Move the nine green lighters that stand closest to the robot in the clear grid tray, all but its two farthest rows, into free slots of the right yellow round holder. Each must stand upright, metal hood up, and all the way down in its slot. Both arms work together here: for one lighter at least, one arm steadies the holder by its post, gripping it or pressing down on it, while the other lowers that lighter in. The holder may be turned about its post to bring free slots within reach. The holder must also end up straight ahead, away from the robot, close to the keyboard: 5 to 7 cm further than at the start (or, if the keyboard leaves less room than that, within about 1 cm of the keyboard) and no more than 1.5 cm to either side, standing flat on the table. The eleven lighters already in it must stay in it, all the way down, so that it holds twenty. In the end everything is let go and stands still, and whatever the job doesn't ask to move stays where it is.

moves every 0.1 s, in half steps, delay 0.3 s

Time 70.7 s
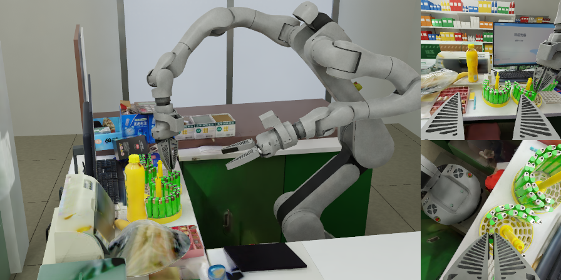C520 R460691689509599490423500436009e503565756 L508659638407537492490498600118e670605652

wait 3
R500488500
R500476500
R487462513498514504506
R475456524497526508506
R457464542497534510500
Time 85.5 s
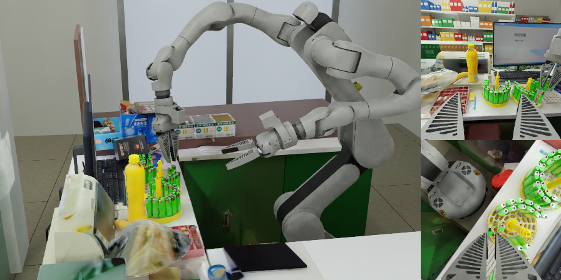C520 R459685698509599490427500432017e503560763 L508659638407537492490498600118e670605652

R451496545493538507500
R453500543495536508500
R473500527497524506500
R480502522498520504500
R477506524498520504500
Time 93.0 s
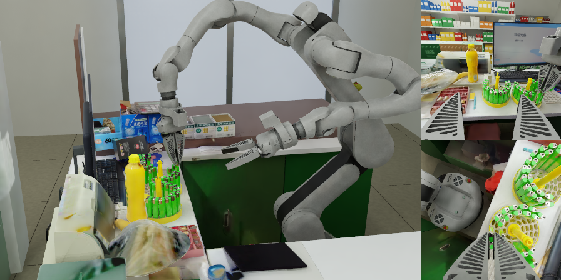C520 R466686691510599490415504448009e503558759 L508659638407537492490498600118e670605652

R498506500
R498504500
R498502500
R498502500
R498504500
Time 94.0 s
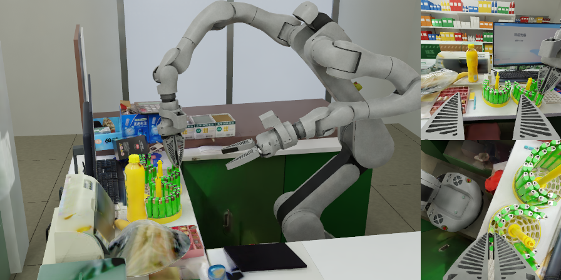C520 R466688691510599490414504448009e503559759 L508659638407537492490498600118e670605652

R500506500
R500508500
R500510500
R500510500
R500510500
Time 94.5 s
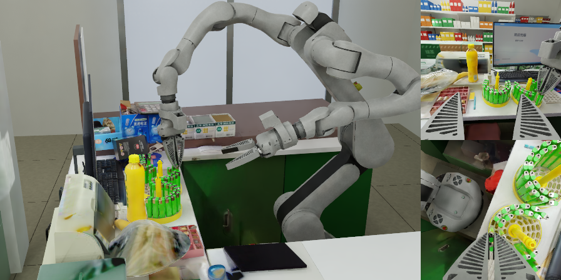C520 R466689691510599490414504448009e503560758 L508659638407537492490498600118e670605652

R500506500
hold
hold
hold
R498500500500500500514 L481506524500504500460
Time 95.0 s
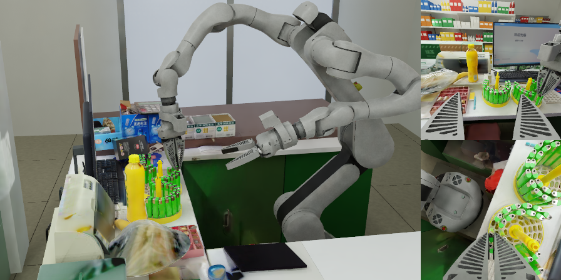C520 R466691692510599490414504448009e503561758 L508659638407537492490498600118e670605652

R498500500500500500505 L465512549500508500460
L470510539498506500460
R502492500 L466510537498506500481
R502486500 L459514546500510500489
R500478500 L452516553500510500500
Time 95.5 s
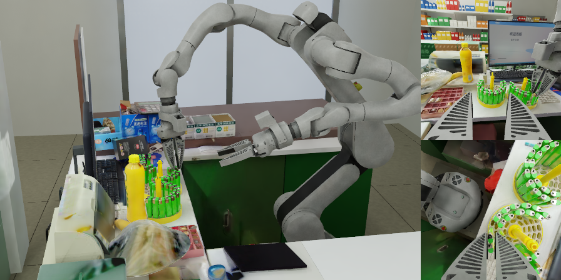C520 R465691691510599490414503448015e503561758 L504660644407537495493497600070e668610650

R500482500 L466510537498506500500
R489482509498506504506 L464510532498506502500
R478478520496512504506 L455516542498508500500
R469474529493514505500 L447518547498510500500
R476482522496510504500 L463508528498506502500
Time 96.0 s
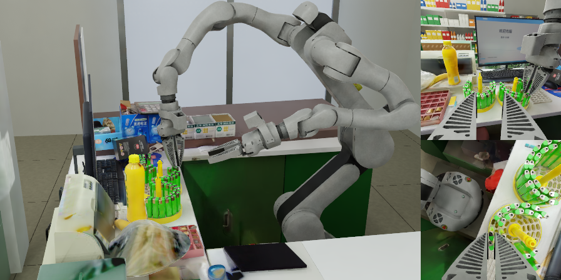C520 R466688692510599490415503448014e503559759 L495664655407537501500497600055e660623647

R471486531496512504500 L461510528498506502500
R457490542493518507500 L452518537498508500500
R448488551491520507500 L441520542498510500500
R466490535494514503500 L459512528500508500500
R466494533493514505500 L457514526500508502500
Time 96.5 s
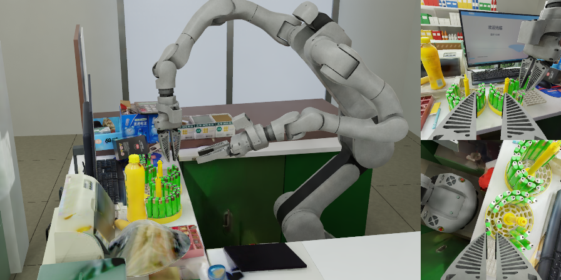C520 R459685698505599485410498456018e504556767 L485668665407537507506498600055e649635645

R460498538491516507500 L448522533500508500500
R451498549491520507500 L440522540500510500500
R467496531494514503500 L457512526500506500500
R473498525494510503500 L456514521500506502500
R467502529491512505500 L445524526500508500500
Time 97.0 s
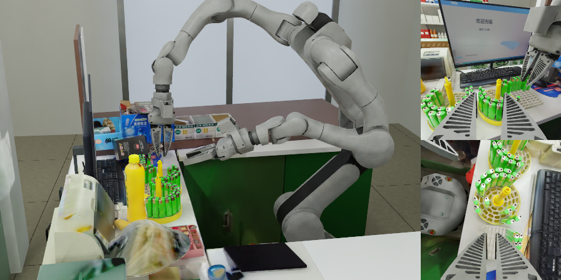C520 R449685709497598480405490469018e505554777 L473673673408537513514498599055e635645644

R464506538491514505500 L434524531500510500500
R479506524496510504500 L455512523500508500500
R484508516498506502500 L462512518500506502500
R489510513498504500500 L462516518500506500500
R486512515498504500500 L460514518500506500500
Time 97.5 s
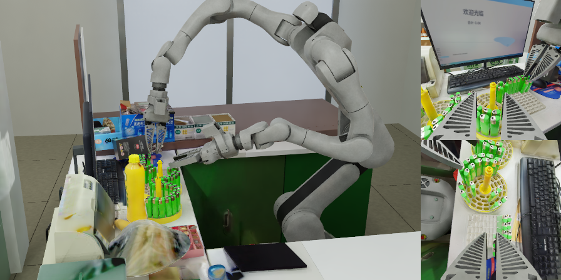C520 R440685717490596475403485480018e506556784 L461679679409538519520499598055e621651642

R491510511498504502500 L466510515500506500500
R493506509 L477508512
R498502504 L479504508
L483504508502504502500
L485504508
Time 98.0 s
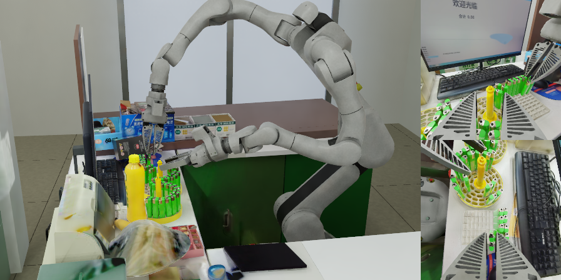C520 R437687720488596474403483483018e506558786 L453683682410538523524499597055e612654641

L487504505
L487502505
L487500507500502500500
L489500507
L491504507
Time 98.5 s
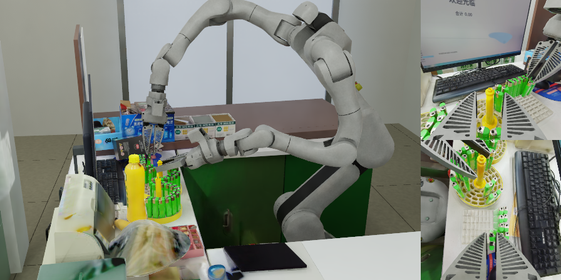C520 R437688721488596474403483483018e506558787 L449684683411538524526499597055e608654641

L495504506
L498500504
L500498502
hold
L500498504
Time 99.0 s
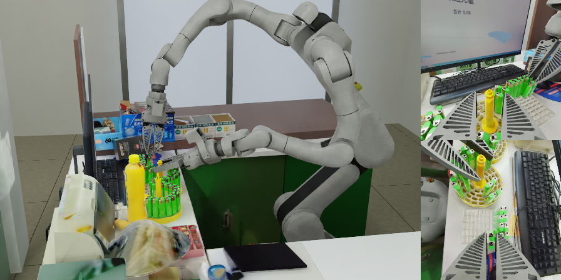C520 R437688721488596474403483484018e506558787 L448685684411538525527500596055e606654641

L500498504
hold
R498510500502500498500 L500498502502502500487
R496520498 L500498502502502500487
R498524496 L498500496500500500484
R500520496 L500500498500500500491
R502512496 L500500498500500500491
R502506496
R500502496500500500482 L500500500500500500495
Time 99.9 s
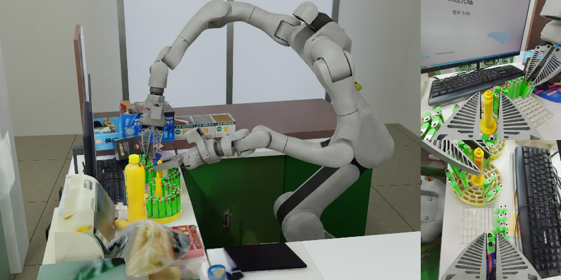C520 R436691721488596475403484484018e505561785 L447685684411537526527499596034e606654641

R500500496500500500482
R500498496500500500492
R500498496500500500492
R500498496500500500492
hold
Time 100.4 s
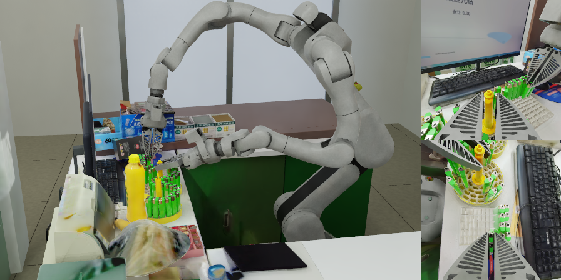C520 R436692721489596475403484484009e505562785 L447685684411537526527499596026e606654640

R502490498
R502482498
R515462495 L500500500500500500493
R527450493 L500500500500500500493
R522438480500510496492 L500500500500500500494
R513432471501520492492
R509440473501520492492
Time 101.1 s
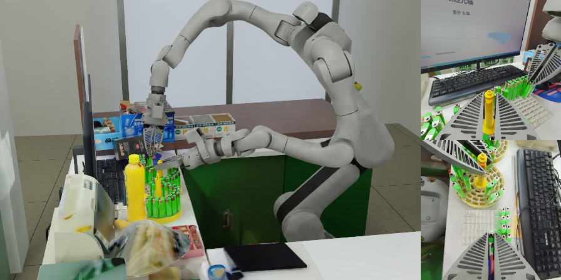C520 R439688720489596475403485483009e506558785 L447685684411537526527499596021e606654640

R497448468503520492492 L500500500500500500494
R488452457503522492492 L500500500500500500494
R485456454503520492492 L500500500500500500494
R479470454501520490492 L500500500500500500505
R473480447501522490492
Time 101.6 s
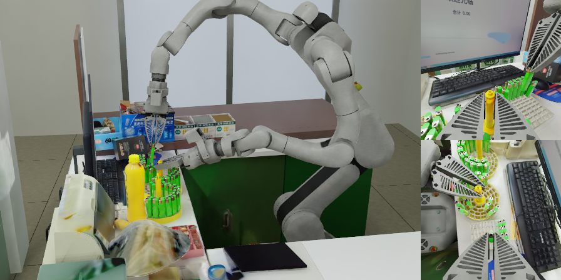C520 R441674711491597476400491499009e506551780 L447685684411537526527499596019e606654640

R473488447503520490492
R474502443503520490492
R472516439501522490492
R478524441501520490492
R494548457503510494492
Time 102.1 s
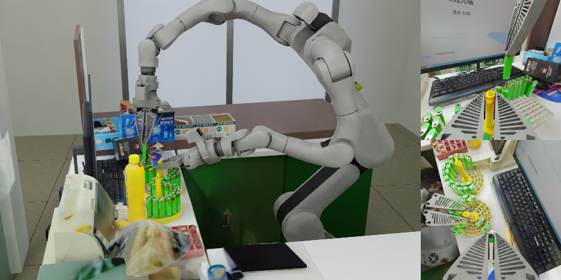C520 R434666698494597478401498517009e504558763 L447685684411537526527499596019e606654640

R510564467e516594445
R516562480
R516548498
R518536504
R515528508e486466535
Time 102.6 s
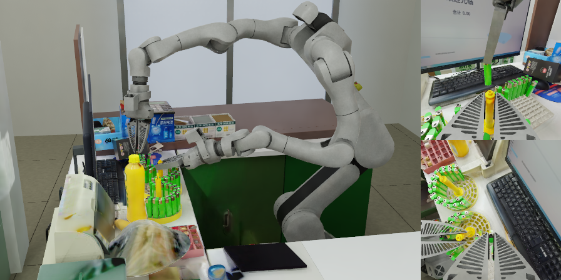C520 R430673686496598478404502527009e505580744 L447685684411537526527499596019e606654640

R507514513
R501506508
R500506504
R498508500
R498510498
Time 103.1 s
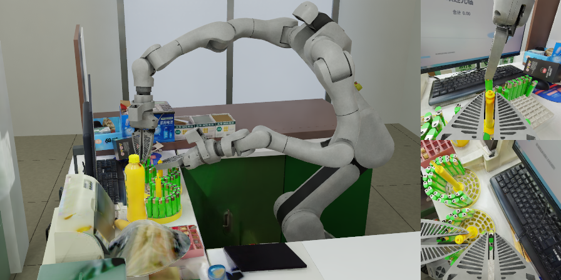C520 R434682687497598479404503527009e504579746 L447685684411537526527499596019e606654640

R500512498
R502508500
R502508504
R500512504
R498510504
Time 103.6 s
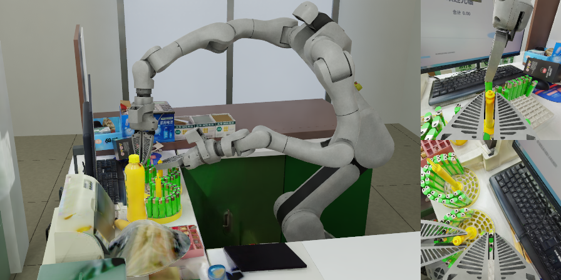C520 R434683686497598479404503528009e504580746 L447685684411537526527499596019e606654640

R498506504
R500502504
R500502504
R500502504
R500502504
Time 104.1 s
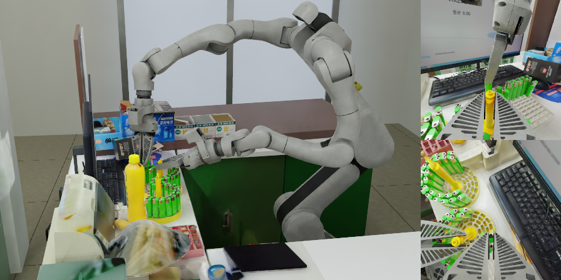C520 R434685686497598479404503528009e504582746 L447685684411537526527499596019e606654640

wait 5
R500500504
R497500508
R495500506
R496502502
R496504500
R498504500
R502506498
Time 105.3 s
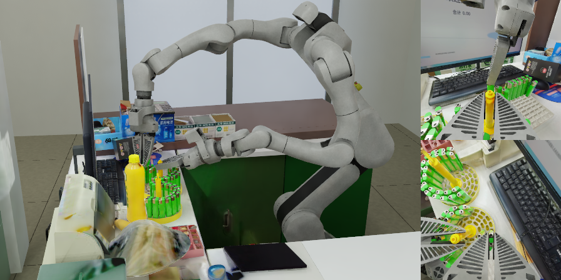C520 R434686688497598479404503527009e504581747 L447685684411537526527499596019e606654640

R500506498
R498506498
R500506498
R502504498
R502504498
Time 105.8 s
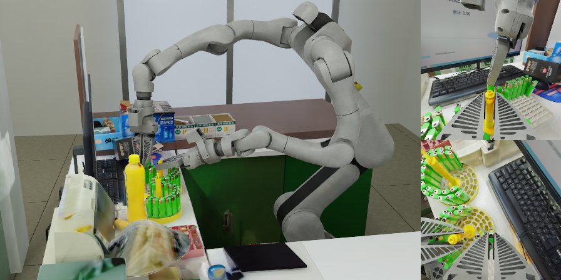C520 R434687688497598479404503527009e504582747 L447685684411537526527499596019e606654640

R500504498
R500504498
R500504498
R502506500
R502508500
